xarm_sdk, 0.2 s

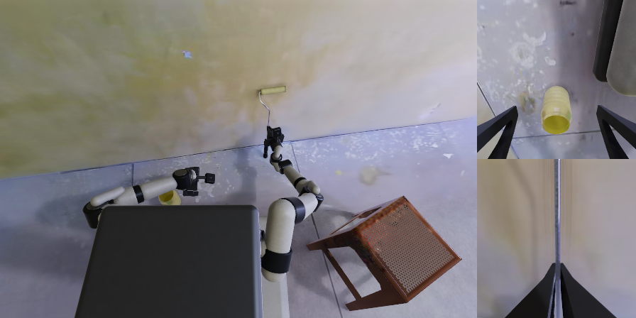R 635 -190 273, 96 28 -1, 28 -96 -2, 5. L 305 183 277, 2 0 -100, -100 -2 -2, 89. Camera -126 -40 1387, 46 1 -89, 0 -100 -1
right.set_servo_cartesian([634.6, -190.5, 273.0, -107.9, -88.9, -55.6])
right.set_gripper_position(48)
left.set_servo_cartesian([305.2, 183.3, 277.2, -179.1, -0.1, -89.1])
left.set_gripper_position(839)

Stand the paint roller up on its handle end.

right.set_servo_cartesian([634.6, -187.1, 274.9, -76.1, -89.1, -86.6])
right.set_gripper_position(0)
left.set_servo_cartesian([305.2, 183.1, 277.2, -179.1, -0.2, -89.1])
